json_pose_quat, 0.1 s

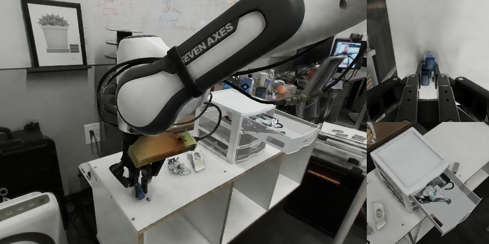R 657 315 20, 0 0 -100, 1 -100 0, 21. Camera 272 515 393, 70 -59 -40, -61 -79 7
{"arm": {"position": [0.657, 0.315, 0.020], "rotation": [0.002, -1.000, -0.005, -0.001], "gripper": 0.021}}

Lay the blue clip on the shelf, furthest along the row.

{"arm": {"position": [0.657, 0.314, 0.020], "rotation": [0.000, -1.000, 0.002, -0.001], "gripper": 0.004}}
